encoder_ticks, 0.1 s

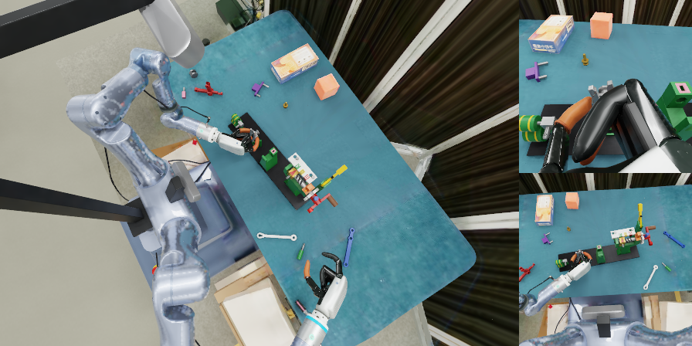R joints -28 -78 102 -91 146 50 -201, 302 -358 301, 10 100 0, 100 -10 0, 40, tips -39 90 119, -59 124 141, -43 77 79, -57 76 66, -73 78 56. L joints -44 -94 15 -89 92 79 114, 363 111 127, 85 12 -52, 14 -99 -1, 31, tips 14 93 121, 35 125 142, 30 83 80, 44 81 69, 59 84 56. Camera 197 -224 1051, 12 20 -97, 87 -50 0
1725,1161,3204,1008,3708,2616,-238,40,-39,90,119,-59,124,141,-43,77,79,-57,76,66,-73,78,56,1548,980,2218,1036,3100,2941,3345,31,14,93,121,35,125,142,30,83,80,44,81,69,59,84,56

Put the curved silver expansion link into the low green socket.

1725,1161,3204,1008,3708,2616,-238,42,-39,91,118,-59,123,141,-43,77,79,-57,76,66,-73,78,56,1554,931,2211,1102,3095,2943,3334,0,14,93,121,35,125,142,30,83,80,44,81,69,59,84,56
